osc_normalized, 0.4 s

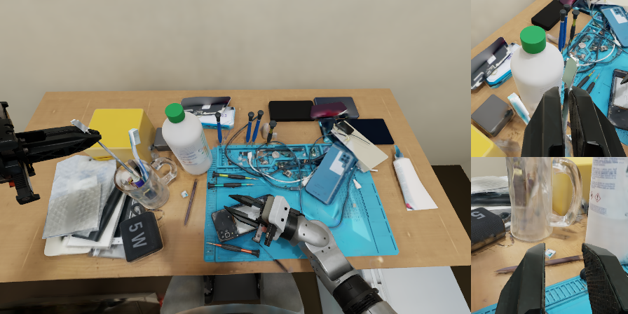R 200 -1 94, 42 91 -1, 91 -42 -1, 20. L 248 183 283, 52 -74 -42, -82 -57 1, 4. Camera 100 1 501, 46 -3 -89, -3 -100 2

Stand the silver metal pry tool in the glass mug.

[0.000, 0.000, 0.000, 0.000, 0.000, 0.000, 0.51, 0.005, 0.003, -0.338, 0.030, -0.006, 0.017, 1.00]
